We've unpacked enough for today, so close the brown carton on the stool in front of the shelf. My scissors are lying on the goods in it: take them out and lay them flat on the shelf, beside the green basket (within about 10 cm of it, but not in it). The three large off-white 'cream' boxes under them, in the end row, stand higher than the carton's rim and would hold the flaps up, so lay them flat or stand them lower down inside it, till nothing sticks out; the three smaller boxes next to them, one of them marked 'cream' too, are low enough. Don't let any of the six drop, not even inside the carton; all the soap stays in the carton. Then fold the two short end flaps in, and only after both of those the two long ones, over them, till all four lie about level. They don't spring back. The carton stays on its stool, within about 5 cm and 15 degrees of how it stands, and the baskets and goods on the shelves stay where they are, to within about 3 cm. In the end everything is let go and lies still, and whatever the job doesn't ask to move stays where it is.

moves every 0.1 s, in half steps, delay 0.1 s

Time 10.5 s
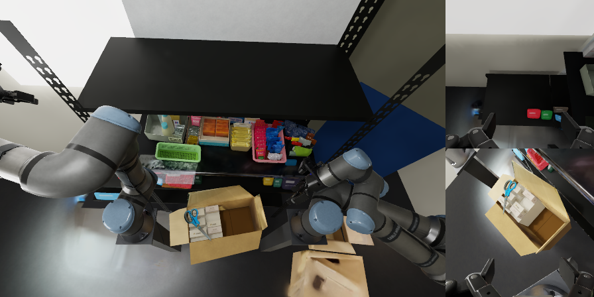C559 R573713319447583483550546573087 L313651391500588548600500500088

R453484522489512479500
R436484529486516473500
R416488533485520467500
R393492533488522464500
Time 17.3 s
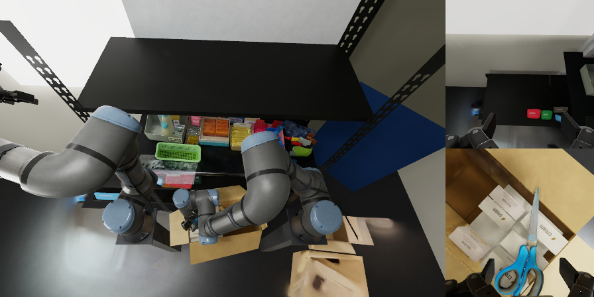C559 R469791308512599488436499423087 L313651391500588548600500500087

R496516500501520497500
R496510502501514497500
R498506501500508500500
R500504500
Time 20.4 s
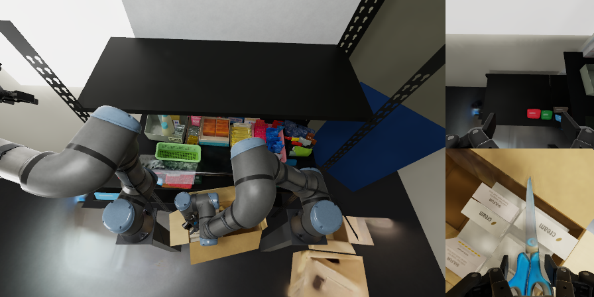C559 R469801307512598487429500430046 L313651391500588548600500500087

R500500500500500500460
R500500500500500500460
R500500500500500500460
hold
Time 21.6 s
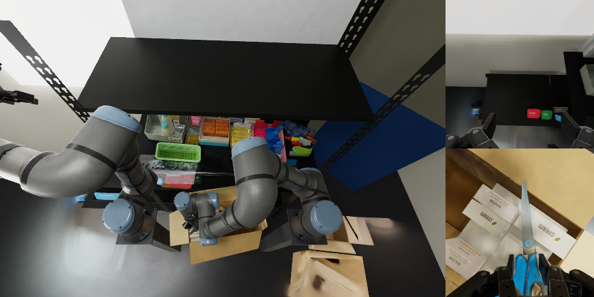C559 R469798307512598487429500430030 L313651391500588548600500500087

R496476505500500500469
R500500500500500500475
R500500500500500500489
hold
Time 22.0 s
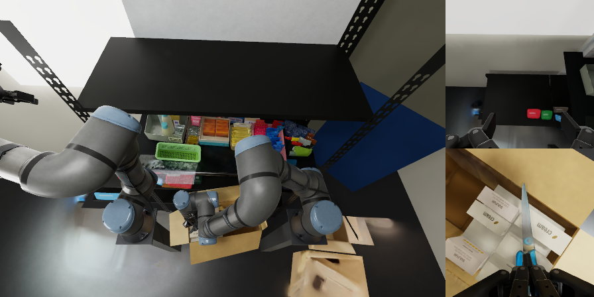C559 R469796307512598487429500430000 L313651391500588548600500500087

hold
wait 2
R500500500500500500540
R500500500500500500540
R500500500500500500540
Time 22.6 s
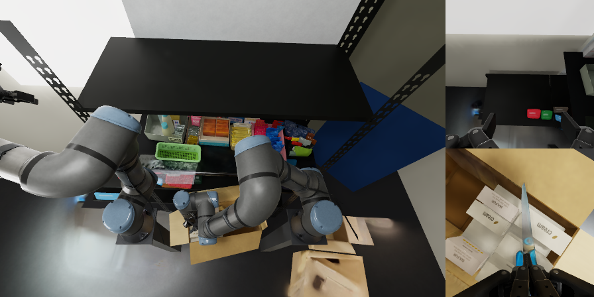C559 R469796307512598487429500430006 L313651391500588548600500500087

R500500500500500500540
R500500500500500500540
R500500500500500500539
R500500500500500500525
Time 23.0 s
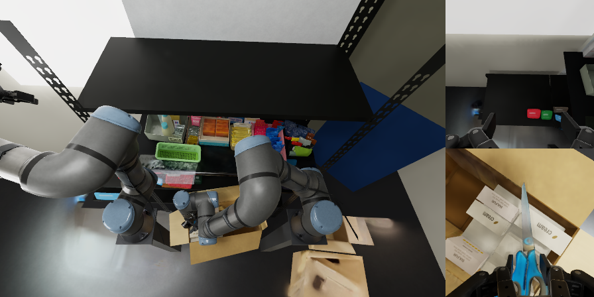C559 R469796307512598487429500430040 L313651391500588548600500500087

R500500500500500500525
R500500500500500500516
hold
hold
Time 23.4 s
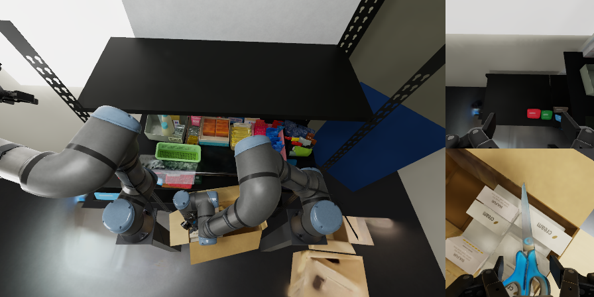C559 R469796307512598487429500430065 L313651391500588548600500500087

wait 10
R501508502500496500500
R500516504500490500500
R501518506500488500500
R498522505500490500500
R498522505500494500500
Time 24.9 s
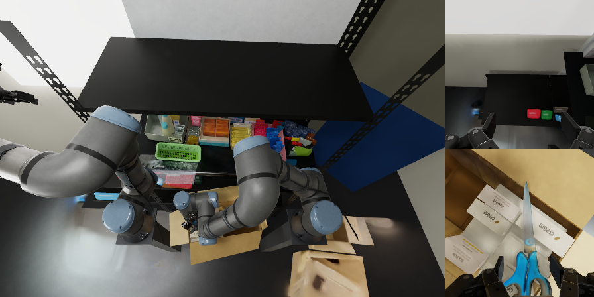C559 R469798308513598488431500427065 L313651391500588548600500500087

R497522504
R499520503
R499514503
R499510503
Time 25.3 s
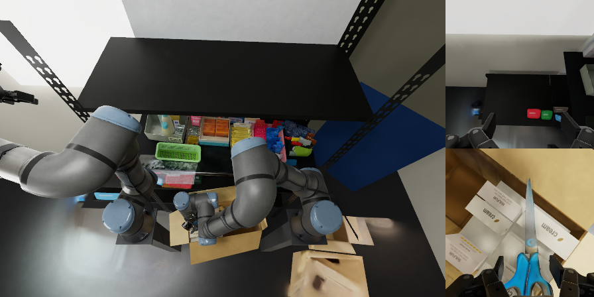C559 R469801308513598488432500426065 L313651391500588548600500500087

R499506503
R499502503
R496500502501500502460
R496500502501500502460
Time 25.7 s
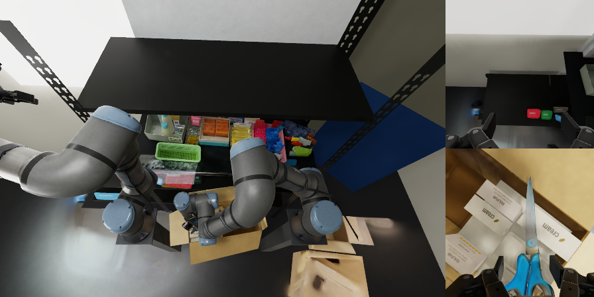C559 R469801308513598488432500426065 L313651391500588548600500500087

R498500501501500502460
hold
R501500502500500500460
R502500499500500500460
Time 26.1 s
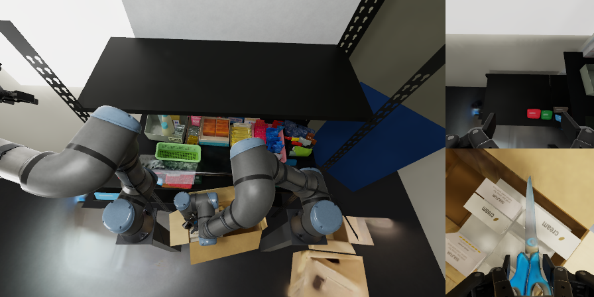C559 R469801308512599488432500426048 L313651391500588548600500500087

R502500499499500498460
R502500499499500498460
hold
hold
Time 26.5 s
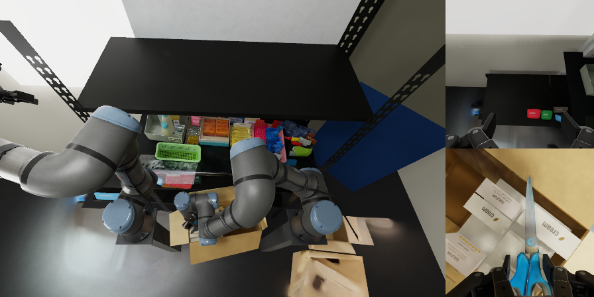C559 R469801308513598488432500426048 L313651391500588548600500500087

hold
hold
R497488504
R496476505
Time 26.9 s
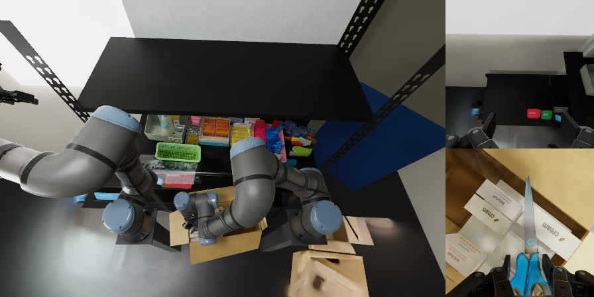C559 R469801308513598488432500426047 L313651391500588548600500500087

R494464505
R491458505
R491466505
R492476502
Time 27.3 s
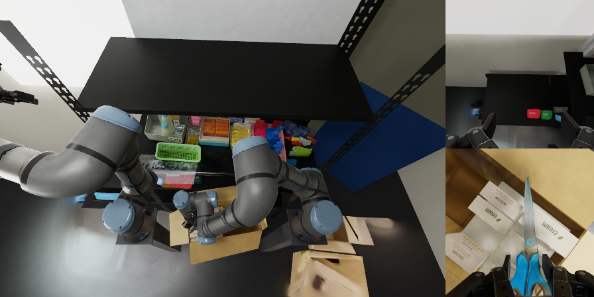C559 R469798309514598488432500426047 L313651391500588548600500500087

R494484501
R496490500
R496494500
R496496500
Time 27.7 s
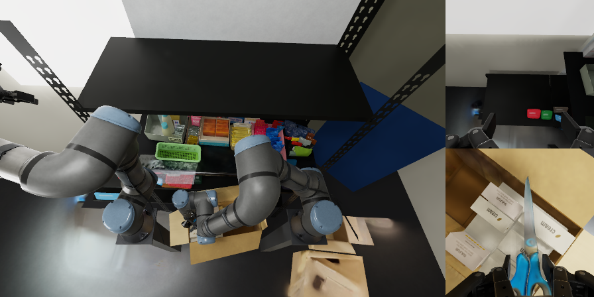C559 R469796309514598488432500426047 L313651391500588548600500500087

R497496499
hold
hold
hold
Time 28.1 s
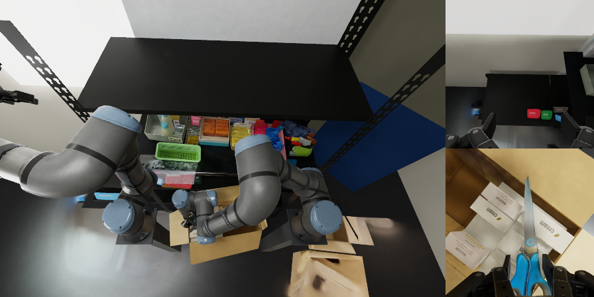C559 R468796309513598488432500426047 L313651391500588548600500500087

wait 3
R503498501500502500490
R509486504503508501490
R519468510503518501490
R532446517503530501490
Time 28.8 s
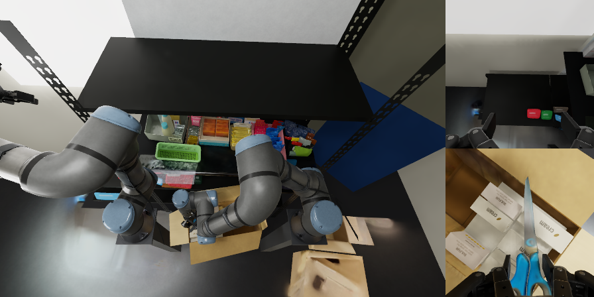C559 R469795309513598488431500428047 L313651391500588548600500500087

R546424523504544503490
R561404531505558502490
R578390536505568502490
R595380539505578502490
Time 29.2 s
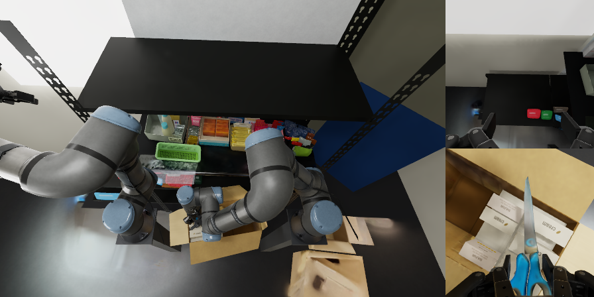C559 R475785312510599488418501442047 L313651391500588548600500500087

R611374544505586502490
R627376544504594503490
R639380545504600503490
R650388541502602504490
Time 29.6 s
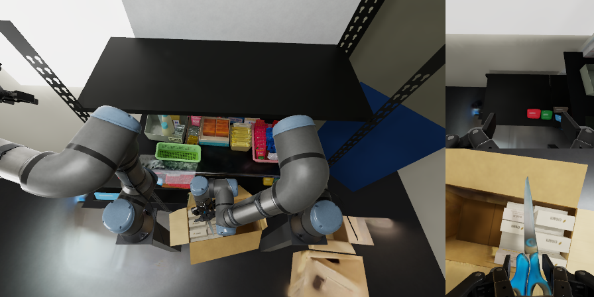C559 R490768317503599487402501480047 L313651391500588548600500500087

R658400539501604502490
R661414536499602503490
R662430533497600504490
R657444529496598502490
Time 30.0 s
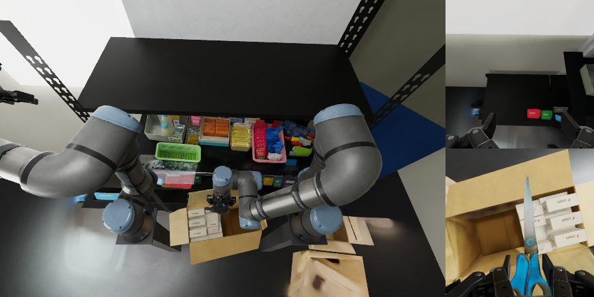C559 R507758321497599487402500518047 L313651391500588548600500500087

R651458525496592502490
R639470520495584503490
R626482516495576503490
R608490513495564503490
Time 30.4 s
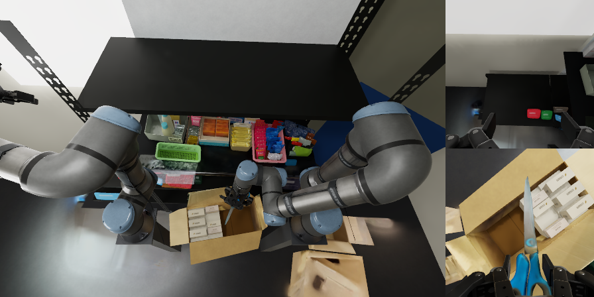C559 R525753324491599488415499553047 L313651391500588548600500500087

R586496509496552502490
R563498508496538500490
R539500505497524499490
R522500504497514499490
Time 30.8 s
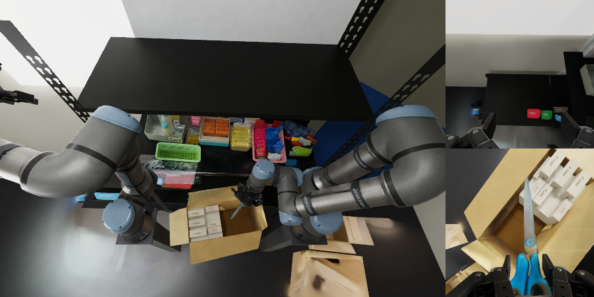C559 R534752325488599488428499569047 L313651391500588548600500500087

R513502502499508498490
R507502501
R504502500
hold
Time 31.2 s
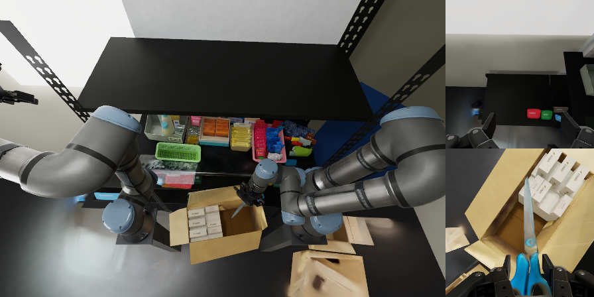C559 R536752325488599488430500571047 L313651391500588548600500500087

hold
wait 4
R498498501501496502490
R498498501501494502490
R496498502501490502490
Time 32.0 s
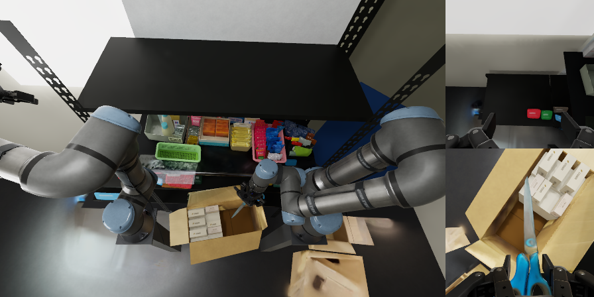C559 R536752325488599488430500571047 L313651391500588548600500500087

R495498503502488504490
R494498505502484504490
R492496506504482503490
R490496507504478503490
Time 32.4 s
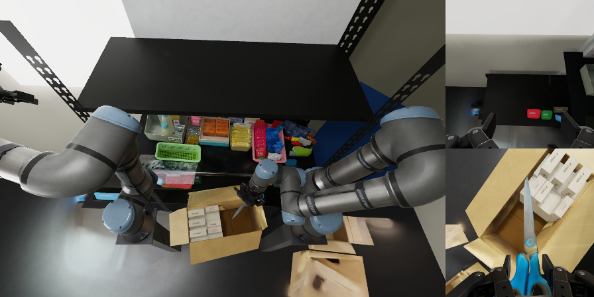C559 R536752326488599489425499566047 L313651391500588548600500500087

R489496508505474504490
R489496510505470504490
R489494510505466504490
R488494511507464505490
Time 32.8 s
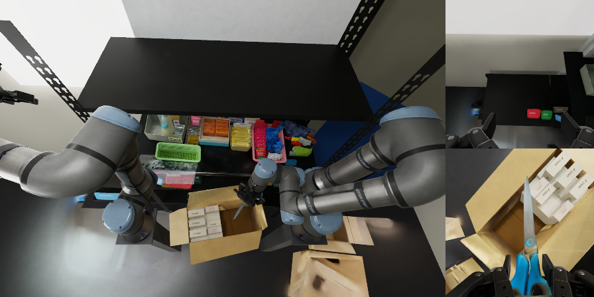C559 R535752326488599489419497558047 L313651391500588548600500500087

R486494512507460505490
R485494515507456505490
R485494515507454505490
R483494516508450507490
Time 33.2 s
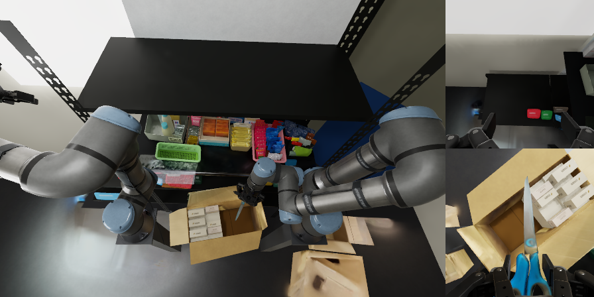C559 R533751328488599490410493543047 L313651391500588548600500500087

R484494517510448506490
R482492518510446506490
R481492519510442506490
R481492519510440506490
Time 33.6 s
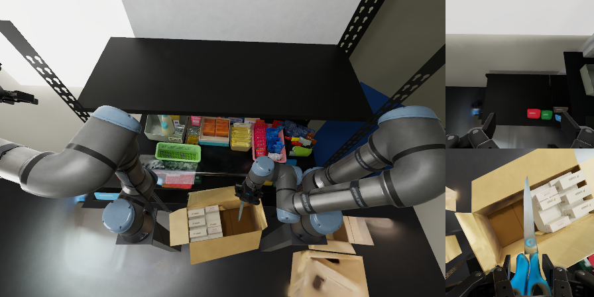C559 R531750330487599491403489522047 L313651391500588548600500500087

R482492521510438506490
R480492522513436507490
R480492522513434507490
R479492525513432507490
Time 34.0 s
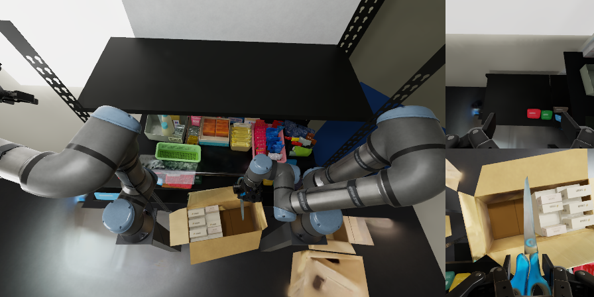C559 R529749332487599492401487495047 L313651391500588548600500500087

R479492525513430507490
R477492525513428507490
R477490525514426506490
R478490527514424506490
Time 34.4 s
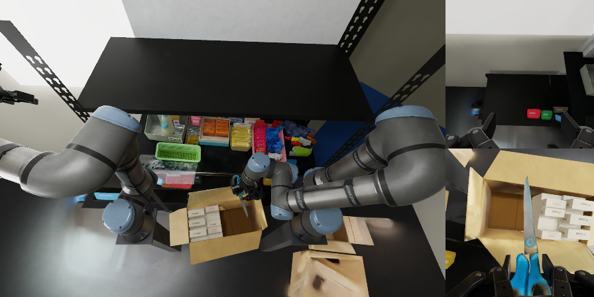C559 R526749335486599493408485465047 L313651391500588548600500500087

R478490527513422504490
R477492530513420504490
R477492530515420503490
R477492530515418503490
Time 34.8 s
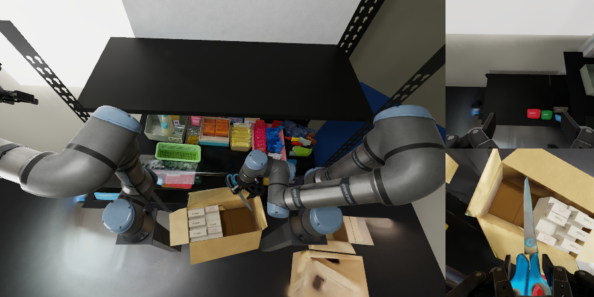C559 R524747338486599495424486436047 L313651391500588548600500500087

R477492530515418503490
R478492532515418503490
R476492533515416503490
R477490534515416503490
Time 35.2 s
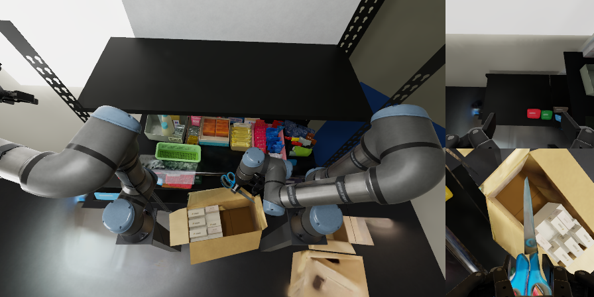C559 R521746342487599497455491411047 L313651391500588548600500500087

R477490534515414503490
R477490534517414502490
R477492534517414502490
R477492534517414502490
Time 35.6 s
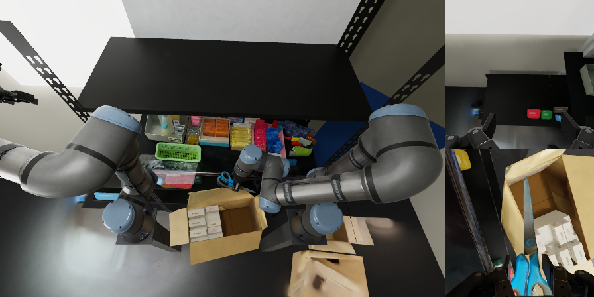C559 R518745346486599499490497401047 L313651391500588548600500500087

R478492536516414501490
R478492536516414501490
R480492535516414501490
R480492535516414501490
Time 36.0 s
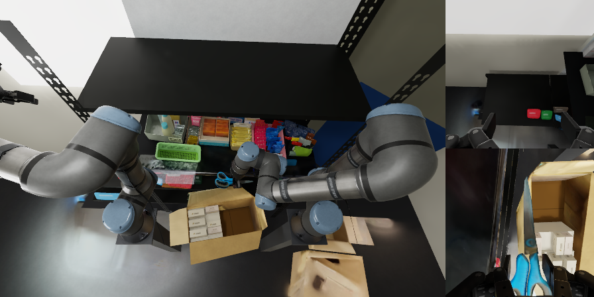C559 R516744350486599500526504403047 L313651391500588548600500500087

R480492535515416499490
R480492535517416498490
R481494537517416498490
R481494537517416498490
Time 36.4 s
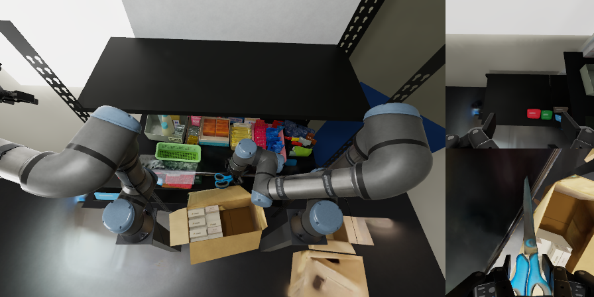C559 R513743354486599502558510419046 L313651391500588548600500500087

R481494537517418498490
R483494536514418497490
R483494536514420497490
R483494536514422497490
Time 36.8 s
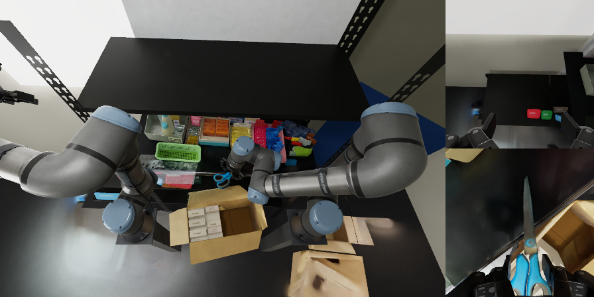C559 R511743358486599504580513441046 L313651391500588548600500500087

R483494536514422497490
R485494535516424496490
R485494535516424496490
R486494534515426494490
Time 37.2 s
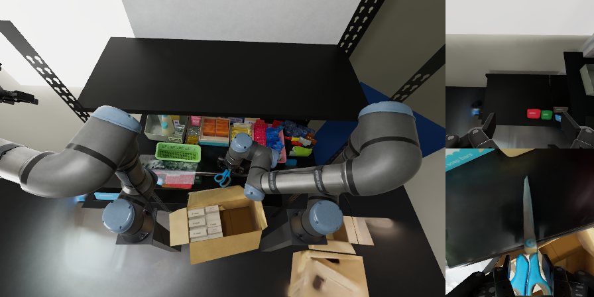C559 R509742363486599506596515475046 L313651391500588548600500500087

R485494532513428495490
R485494532513430495490
R487496532513432495490
R487496532513434495490
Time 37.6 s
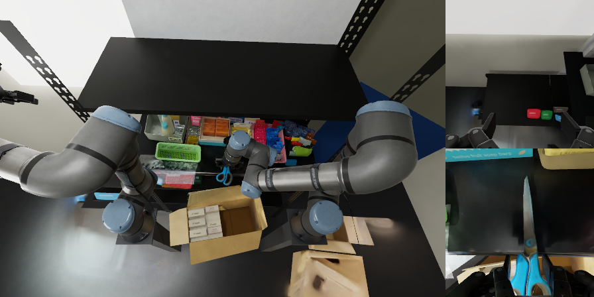C559 R508742366486599507599514501046 L313651391500588548600500500087

R489496531512436494490
R489496531511438494490
R490496528511442494490
R490496528511444494490
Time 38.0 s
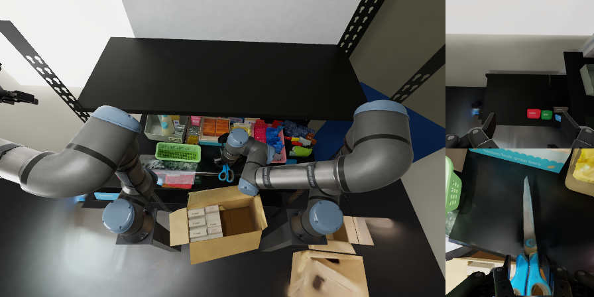C559 R506741369486599508595511528046 L313651391500588548600500500087

R492496527511446494490
R492496524509450495490
R492498524509452495490
R493498522509456495490
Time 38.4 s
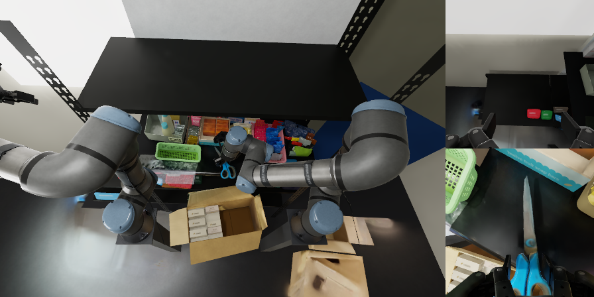C559 R505741372487599510586507551046 L313651391500588548600500500087

R493498522507458496490
R495498521507460496490
R494498519507464496490
R495498516507468496490
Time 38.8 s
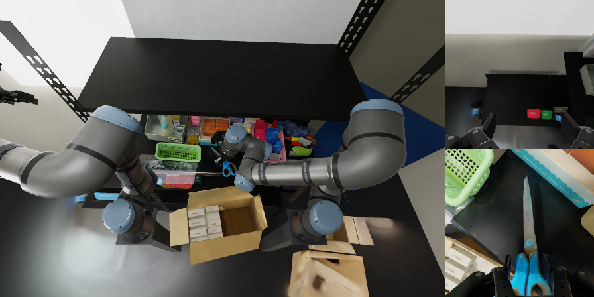C559 R505740374487599510577504564046 L313651391500588548600500500087

R495498516505472497490
R496498513505476497490
R498498513504478498490
R497500511504482498490
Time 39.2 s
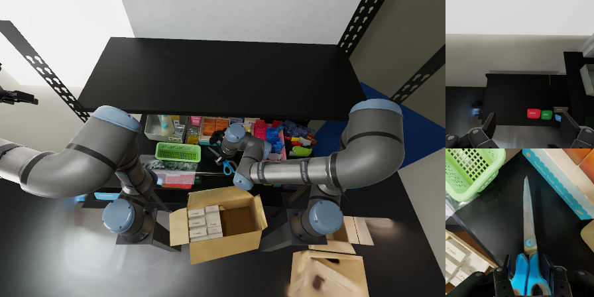C559 R504740376487598511569501573046 L313651391500588548600500500087

R497500508502486499490
R498500505502490499490
R498500505
hold
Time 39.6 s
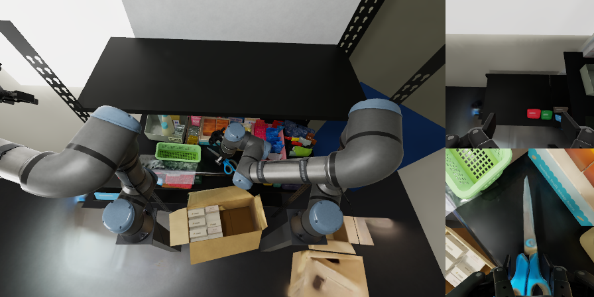C559 R504740377487598511564500577046 L313651391500588548600500500087

hold
hold
hold
hold
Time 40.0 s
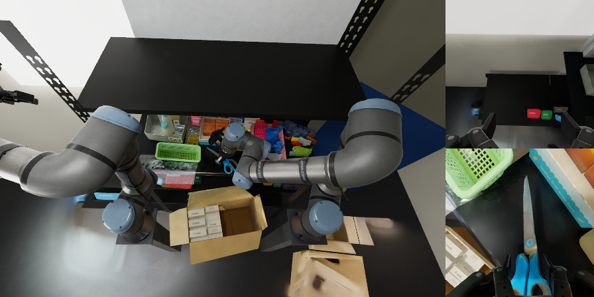C559 R504740377486598511564500577046 L313651391500588548600500500087

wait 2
R493506504
R485512510
R477518517
R473522521
R469524523
R467526524
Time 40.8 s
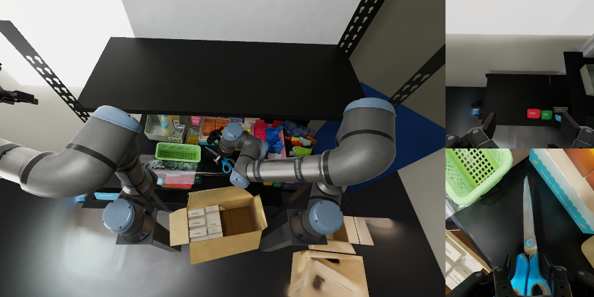C559 R501743380486598511564500577046 L313651391500588548600500500087

R467526524500498500490
R467526524
R469528523
R473530521
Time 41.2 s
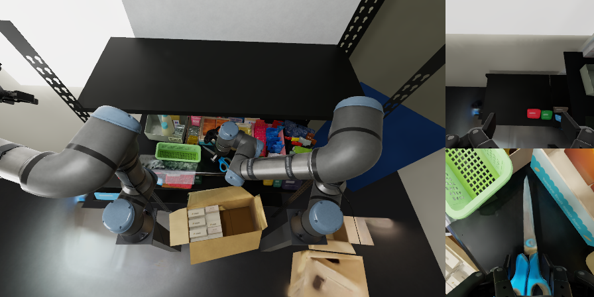C559 R497745382486598511564500577046 L313651391500588548600500500087

R481524515
R487526509
R491526505
R495526503
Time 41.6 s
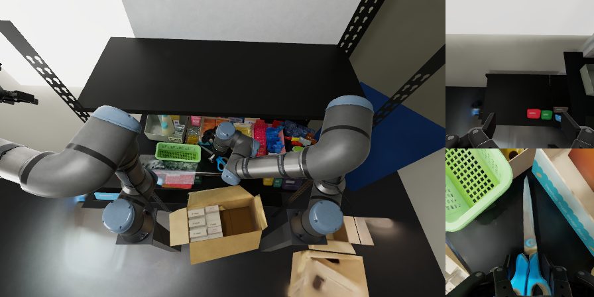C559 R495749384486598511563500577046 L313651391500588548600500500087

R496520502
R498514501
R499508498499498498517
R499504498499498498517
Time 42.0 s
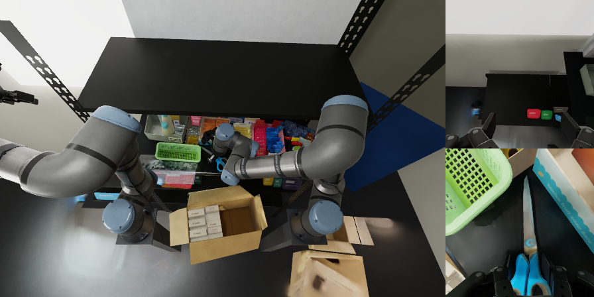C559 R494751385486598511563500577046 L313651391500588548600500500087

R501502497499498498517
R501500497500498500517
R502500499500500500515
hold
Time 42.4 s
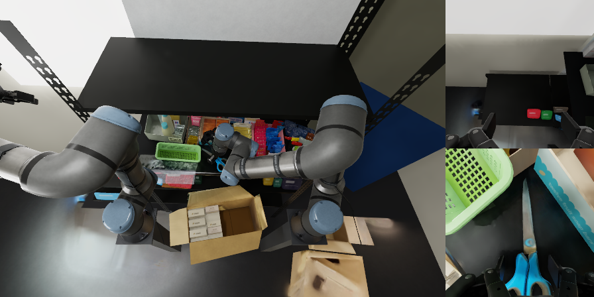C559 R494751384487598511563500578063 L313651391500588548600500500087

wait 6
R498488501
R498476501
R500464500
R498456501
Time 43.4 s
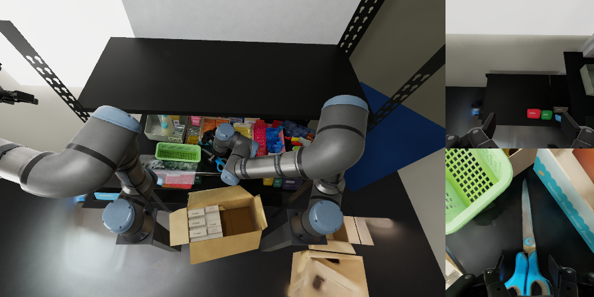C559 R495750384487598511563500578063 L313651391500588548600500500087

R500452500500498500485
R500452500500498500485
R500462500500498500485
R500474500
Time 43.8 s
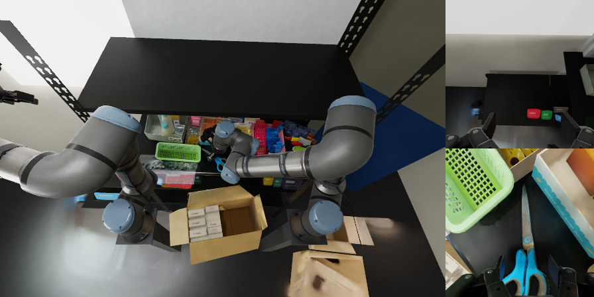C559 R495744384486598511563500578051 L313651391500588548600500500087

R500486500
R500492500
R500496500
R498498501
